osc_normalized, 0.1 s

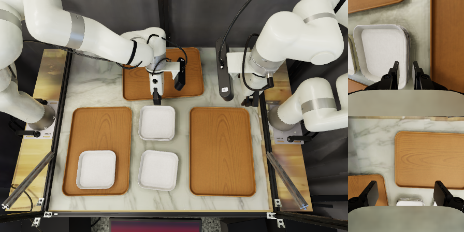R -5 -281 295, 2 -1 -100, -100 -2 -2, 89. L 62 16 69, -42 1 -91, 91 -2 -42, 23. Camera -328 -59 954, 34 0 -94, 1 -100 0

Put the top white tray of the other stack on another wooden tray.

[0.000, 0.000, 0.000, 0.000, 0.000, 0.000, -1.00, -0.023, 0.000, -0.040, 0.000, 0.000, 0.000, 0.47]
